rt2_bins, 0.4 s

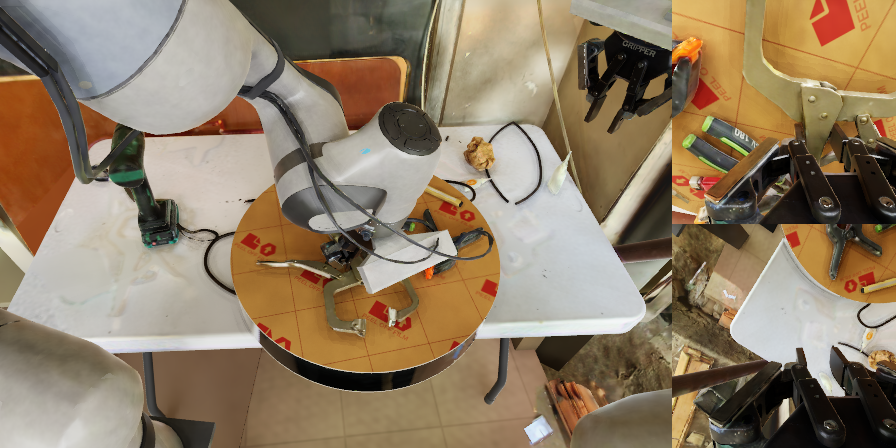R 422 -321 343, -1 0 -100, 73 69 -1, 31. L 329 13 107, 23 16 -96, -56 83 0, 32. Camera -116 -4 694, 66 7 -75, 10 -100 -1

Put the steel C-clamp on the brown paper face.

0 128 128 128 128 128 128 167 128 129 139 128 129 127 120
